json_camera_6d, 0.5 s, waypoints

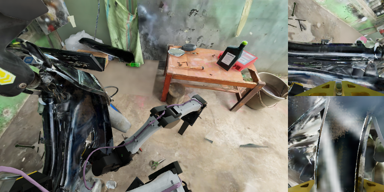R -286 298 678, -89 -2 45, -32 -67 -67, 35. L -266 198 310, -71 -17 68, 3 -98 -21, 5. Camera 1151, 0 -58 -81
{"right": {"position": [-0.286, 0.298, 0.678], "rotation": [-0.315, 0.738, -0.597, -0.317, -0.674, -0.667], "gripper": 0.035}, "left": {"position": [-0.266, 0.198, 0.310], "rotation": [-0.701, 0.133, -0.701, 0.029, -0.976, -0.214], "gripper": 0.005}}

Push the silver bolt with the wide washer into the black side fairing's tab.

{"right": {"position": [-0.275, 0.298, 0.677], "rotation": [-0.315, 0.735, -0.601, -0.328, -0.678, -0.658], "gripper": 0.050}, "left": {"position": [-0.266, 0.198, 0.310], "rotation": [-0.700, 0.133, -0.702, 0.030, -0.976, -0.214], "gripper": 0.000}}
